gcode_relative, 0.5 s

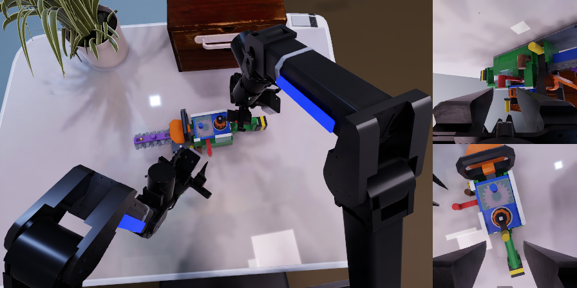R 477 -115 183, 7 25 -97, 97 -26 0, 50. L 370 -5 103, 61 -61 -52, 71 70 2, 36. Camera 206 -40 759, 30 -3 -95, -16 -99 -2

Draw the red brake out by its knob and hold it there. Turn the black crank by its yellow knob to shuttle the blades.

T1 G91 G1 X0.0 Y0.0 Z0.0 A0.0 B0.0 C0.0 S49.7
T2 G91 G1 X-0.7 Y-2.5 Z-1.6 A-0.3 B0.0 C0.0 S34.1
